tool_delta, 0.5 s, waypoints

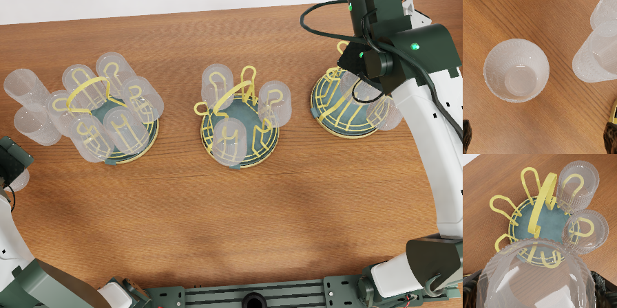R 246 600 383, 28 82 50, 82 6 -57, 68. L -483 733 235, -39 81 44, 68 -8 73, 93. Camera 903, -2 94 34, 100 2 0

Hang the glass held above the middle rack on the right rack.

R490509518490502499459 L495481524507499503501
